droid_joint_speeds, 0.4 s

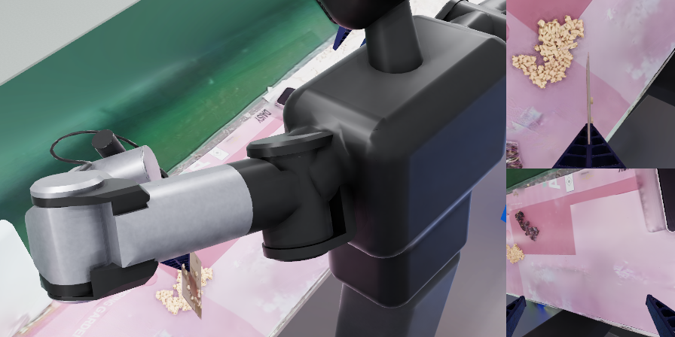R joints -9 -83 -6 -93 -117 82 -84, 333 -342 252, 20 57 -80, 0 -81 -58, 103. L joints -67 101 -83 -131 103 49 93, 210 238 151, -8 -35 -93, -64 -70 32, 1. Camera -409 705 1162, 49 -51 -71, -72 -70 0

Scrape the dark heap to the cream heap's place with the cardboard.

[0.00, 0.00, 0.00, 0.00, 0.00, 0.00, 0.00, 0.00, -0.05, -0.12, 0.03, 0.08, -0.12, 0.04, -0.24, 1.00]
